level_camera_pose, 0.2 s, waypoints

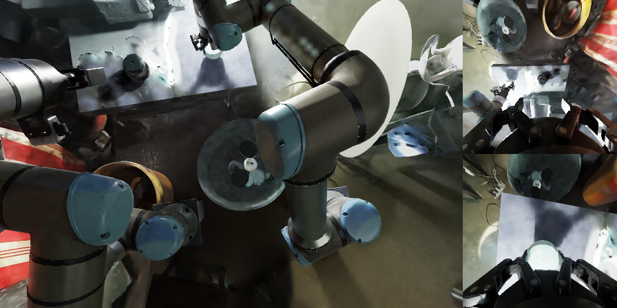R -66 842 495, 0 100 0, -95 0 -32, 66. L -309 468 212, -7 87 49, -99 0 -14, 87. Camera 1369, 0 99 12, 100 0 0
R483711374500600500405500468066 L423617303493587549401500486087

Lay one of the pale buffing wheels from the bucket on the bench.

R482714380500600500405500468026
